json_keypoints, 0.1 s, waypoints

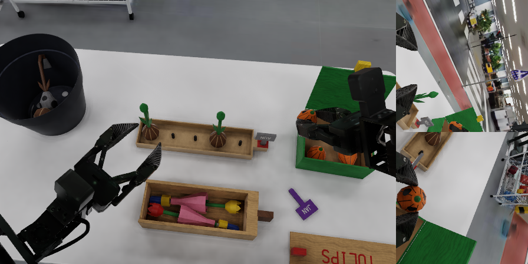R 540 -237 136, 57 39 -72, 52 -85 -4, 42. L 427 100 218, 85 -50 -19, -53 -81 -24, 54. Camera 151 -25 831, 43 4 -90, 10 -100 0
{"right": {"points": [472.0, -283.1, 223.4, 524.2, -210.4, 137.7, 556.7, -263.0, 135.2]}, "left": {"points": [325.5, 159.9, 240.6, 407.3, 70.0, 209.1, 446.7, 130.0, 226.8]}}

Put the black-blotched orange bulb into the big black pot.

{"right": {"points": [448.3, -201.5, 253.8, 511.4, -144.5, 168.5, 522.0, -161.4, 167.4]}, "left": {"points": [326.1, 134.9, 249.1, 402.4, 38.9, 221.4, 445.6, 96.5, 241.9]}}
